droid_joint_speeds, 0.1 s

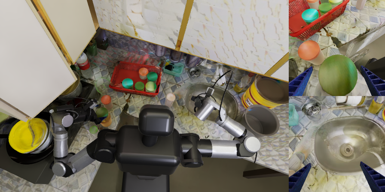R joints -3 -92 -24 -145 -65 90 -12, 358 -373 207, 63 -27 -73, -39 -92 0, 103. L joints 25 51 63 -132 114 90 127, 240 318 198, 49 -58 -65, -76 -64 0, 102. Camera -193 20 1269, 47 1 -88, 5 -100 1

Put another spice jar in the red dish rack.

[0.00, 0.00, 0.00, 0.00, 0.00, 0.00, 0.00, 0.00, 0.04, -0.02, -0.04, -0.03, -0.02, -0.05, 0.03, 0.00]
